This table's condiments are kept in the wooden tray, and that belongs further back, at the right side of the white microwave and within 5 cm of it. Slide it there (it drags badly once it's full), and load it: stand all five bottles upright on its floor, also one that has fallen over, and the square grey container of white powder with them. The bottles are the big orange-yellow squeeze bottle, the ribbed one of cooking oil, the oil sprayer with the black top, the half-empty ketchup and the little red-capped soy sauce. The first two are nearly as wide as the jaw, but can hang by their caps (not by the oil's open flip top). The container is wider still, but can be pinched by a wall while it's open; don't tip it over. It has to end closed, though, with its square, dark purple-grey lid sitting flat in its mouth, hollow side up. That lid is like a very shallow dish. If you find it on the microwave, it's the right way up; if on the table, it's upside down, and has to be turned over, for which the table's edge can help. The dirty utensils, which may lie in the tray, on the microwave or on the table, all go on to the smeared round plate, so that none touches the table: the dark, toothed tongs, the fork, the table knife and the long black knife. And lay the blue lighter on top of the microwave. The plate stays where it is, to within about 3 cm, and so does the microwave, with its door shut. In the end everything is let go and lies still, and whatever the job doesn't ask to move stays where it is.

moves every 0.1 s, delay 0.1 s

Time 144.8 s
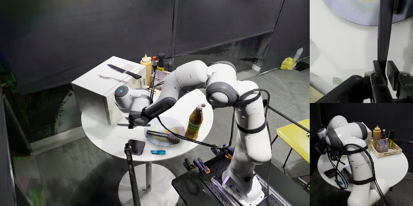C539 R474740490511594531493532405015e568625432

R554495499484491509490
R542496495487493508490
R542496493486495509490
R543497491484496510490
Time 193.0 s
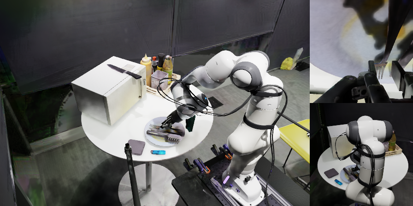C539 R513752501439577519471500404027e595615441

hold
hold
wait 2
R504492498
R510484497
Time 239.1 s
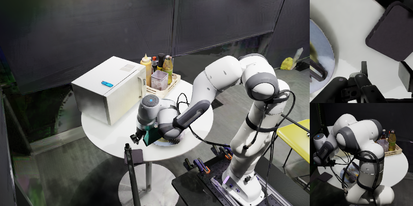C539 R484734451482596522423500436046e596612423

R526493478522483506500
R524495477523486507500
R520497478524488506500
R516499480525489506500
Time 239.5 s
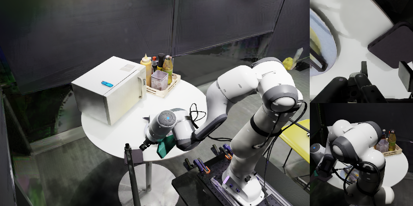C539 R492734444473589537436512424046e604612409

R510501482526491505500
R505502483527492504500e505516448
R498503484527493502500e496516455
R493504485528494500500
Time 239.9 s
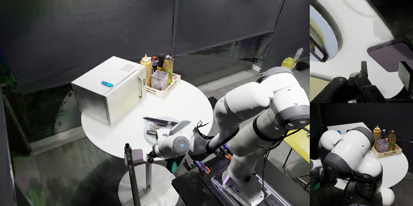C539 R497738436466576555445531422046e607615394

R486504484527496498500
R479502482526496498500
R472502481525496496500
R468502480525496495500
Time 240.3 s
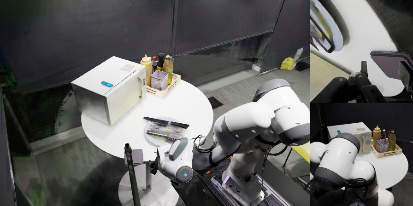C539 R500743433467561572452555431046e603621382

R466503480525498493500
R466505479524498491500
R464506478524499489500
R463508477524499488500
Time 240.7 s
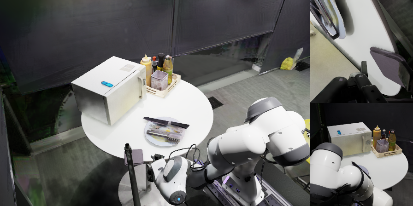C539 R496747430470545584461574446046e595631370

R461509477523500487500
R460510476522501487500
R459511476521502486500
R459512476521503486500
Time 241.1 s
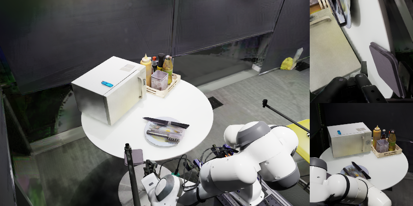C539 R491751429476528593474590466046e587645359

R465507477514502491500e477550481
R466507479512503492500
R469504480511503492500
R471503480510503492500
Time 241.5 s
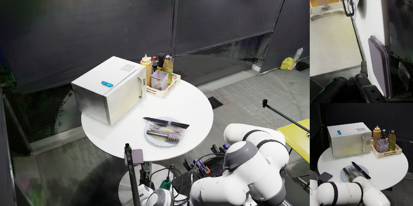C539 R485756428481514597487598484046e580660353

R474502479506503495500
R475501480505503496500
R477500480504503497500
R478499480504503497500
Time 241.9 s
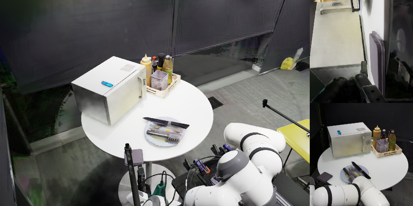C539 R482758429484505599495600494046e576669352

R478500480503503497500
R478500480503503497500
R480499479502502499500
R482497479
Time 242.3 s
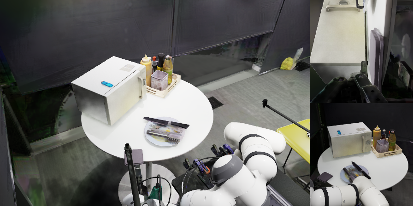C539 R479760429486499599501600501046e573675352

R485496478
R487494477497502503500
R488494477497502503500
R488493477496502503500
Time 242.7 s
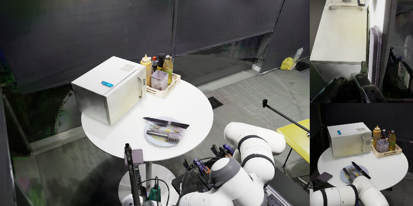C539 R478760429487497599502600503046e571677352

R488494480497501502500
R491496485497500502500
R495498492
R499500497
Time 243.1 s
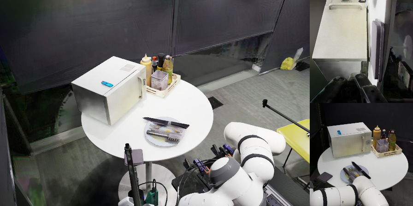C539 R475759424488499599500600501046e571677352

hold
R503500501
R502499500
R502499500
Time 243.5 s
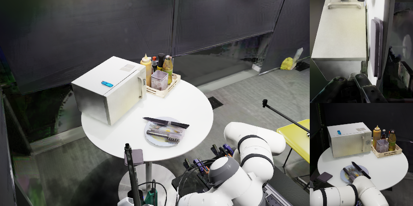C539 R474759424488499599500600501046e570677353

R502499500
R502499501
R502499501
R502499502
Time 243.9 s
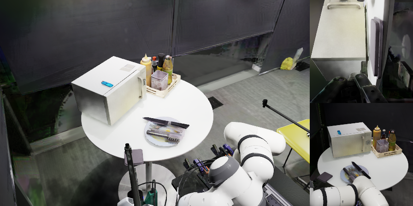C539 R475759424488500599500600500046e570677353

R502500501
hold
hold
hold
